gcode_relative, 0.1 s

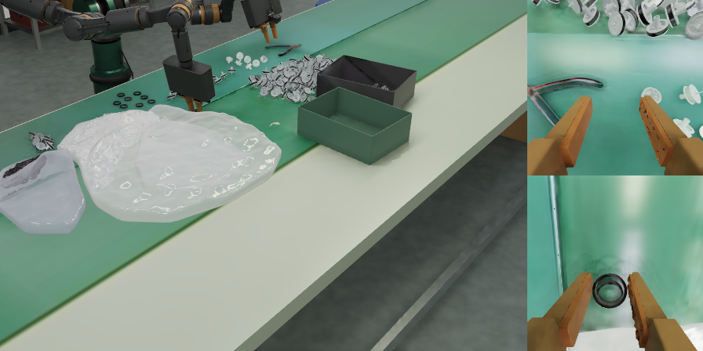R 602 -168 19, -1 17 -99, 100 6 0, 23. L 486 302 76, 30 9 -95, 5 -100 -8, 32. Camera 1802 -1306 826, -55 65 -53, 77 64 0

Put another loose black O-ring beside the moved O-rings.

T1 G91 G1 X-0.4 Y0.3 Z9.2 A0.0 B-0.7 C0.1 S20.4
T2 G91 G1 X0.0 Y0.0 Z0.0 A0.0 B0.0 C0.0 S32.1
